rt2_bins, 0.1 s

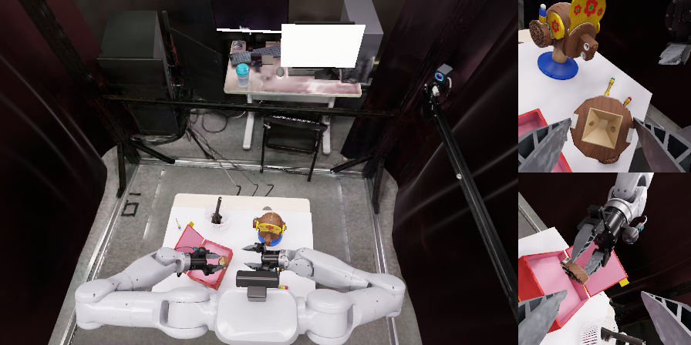R 251 65 307, 13 96 -23, 56 12 82, 72. L 243 175 232, 19 -82 -54, -78 -46 42, 60. Camera -105 -16 1518, 54 3 -84, 4 -100 -1

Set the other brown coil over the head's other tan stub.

0 128 128 128 128 128 128 22 129 125 132 115 130 135 194
